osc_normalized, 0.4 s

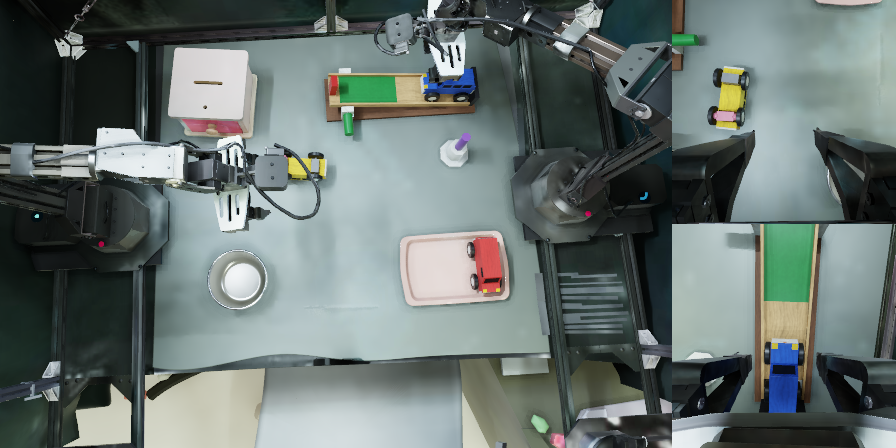R 253 -192 141, 0 13 -99, 100 4 1, 56. L -3 140 192, -1 -42 -91, -100 0 1, 51. Camera -213 25 1029, 18 -1 -98, -6 -100 0

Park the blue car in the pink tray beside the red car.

[0.002, -0.277, -0.116, -0.006, 0.001, -0.024, -0.97, 0.000, 0.000, 0.000, 0.000, 0.000, 0.000, -0.77]
